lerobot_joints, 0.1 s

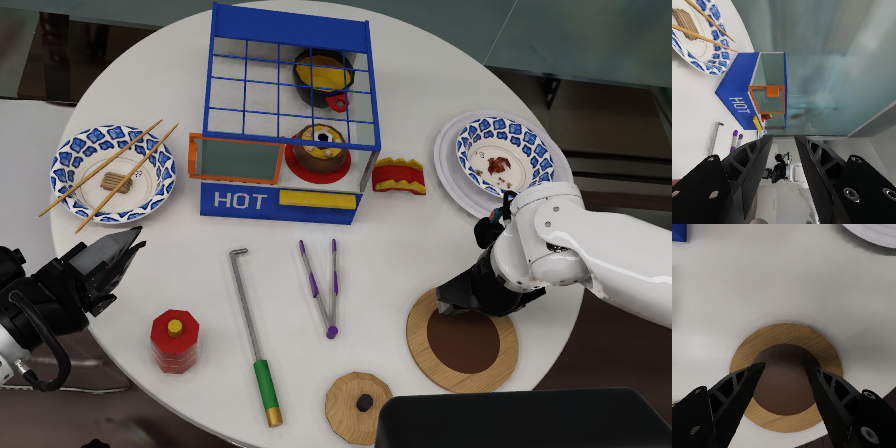R joints -30 -23 4 -108 134 40 -57, 351 -254 35, 15 0 -99, 1 -100 0, 45. L joints 117 -44 -95 -101 -121 39 -19, 390 191 185, 68 -73 0, 0 -1 100, 24. Camera 5 141 856, 50 -23 -83, -13 -97 19
{"right_j1.pos": -29.8, "right_j2.pos": -22.9, "right_j3.pos": 4.1, "right_j4.pos": -108.1, "right_j5.pos": 133.6, "right_j6.pos": 40.2, "right_j7.pos": -56.6, "right_grip.pos": 64, "left_j1.pos": 116.7, "left_j2.pos": -44.4, "left_j3.pos": -94.9, "left_j4.pos": -101.5, "left_j5.pos": -120.7, "left_j6.pos": 39.0, "left_j7.pos": -19.4, "left_grip.pos": 34}

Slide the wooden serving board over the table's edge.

{"right_j1.pos": -27.4, "right_j2.pos": -28.2, "right_j3.pos": 4.6, "right_j4.pos": -99.8, "right_j5.pos": 137.7, "right_j6.pos": 44.9, "right_j7.pos": -58.7, "right_grip.pos": 65, "left_j1.pos": 116.7, "left_j2.pos": -44.4, "left_j3.pos": -94.9, "left_j4.pos": -101.5, "left_j5.pos": -120.7, "left_j6.pos": 39.0, "left_j7.pos": -19.4, "left_grip.pos": 34}
